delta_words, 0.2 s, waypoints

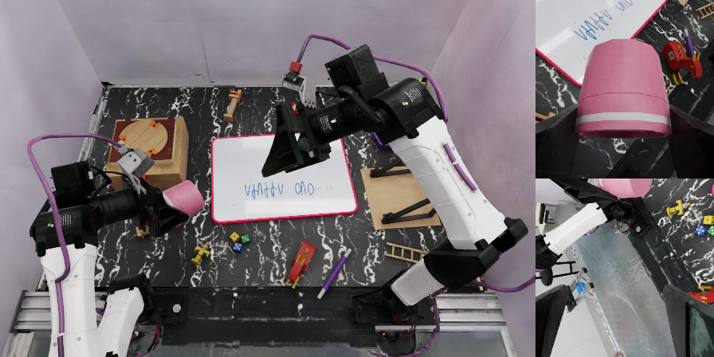R 24 540 346, -84 54 -2, 44 71 54, 91. L -193 676 333, 75 41 51, 64 -31 -70, 76. Camera 930, 1 86 51, 100 -1 0

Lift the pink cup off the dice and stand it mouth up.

R right 0 tipaway 0 open 1 L left 29 down 26 near 28 tipnear 8 cw 6 tipleft 10 close 40
